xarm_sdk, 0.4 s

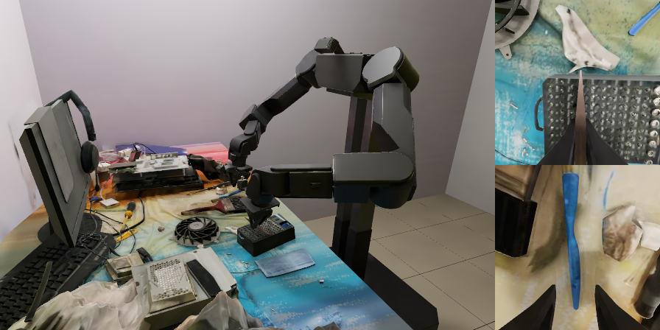R 358 -169 33, 7 2 -100, 38 -93 1, 36. L 424 191 66, 9 -24 -97, -96 -28 -2, 8. Camera 719 936 548, -32 -88 -34, -94 34 0
right.set_servo_cartesian([358.4, -169.3, 32.9, 179.2, -4.2, 22.1])
right.set_gripper_position(306)
left.set_servo_cartesian([423.7, 190.8, 66.0, -178.9, -14.8, -74.3])
left.set_gripper_position(70)

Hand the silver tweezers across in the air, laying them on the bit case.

right.set_servo_cartesian([345.5, -164.6, 14.8, 179.9, -5.0, 22.3])
right.set_gripper_position(319)
left.set_servo_cartesian([421.1, 184.4, 58.8, -179.7, -14.9, -74.5])
left.set_gripper_position(0)
